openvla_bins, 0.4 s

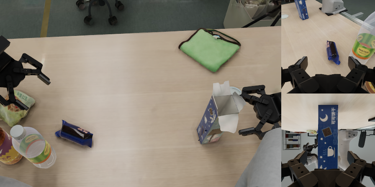R 258 62 751, -97 23 10, 16 87 -47, 85. L -284 4 762, 71 63 30, -50 76 -42, 85. Camera 805, 0 -48 -88

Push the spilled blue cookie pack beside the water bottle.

139 125 127 128 128 128 255 128 128 128 128 128 128 254
